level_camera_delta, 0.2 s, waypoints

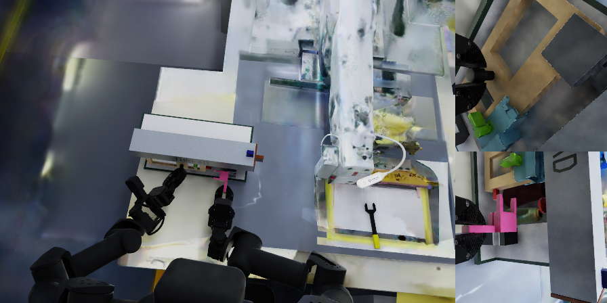R 6 1325 376, 10 50 86, 99 4 -14, 10. L -160 1362 455, 46 36 81, 71 -70 -9, 20. Camera 1441, 1 93 37, 100 -1 0

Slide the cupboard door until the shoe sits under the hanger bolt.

R518510496500499497490 L510497498500500498480
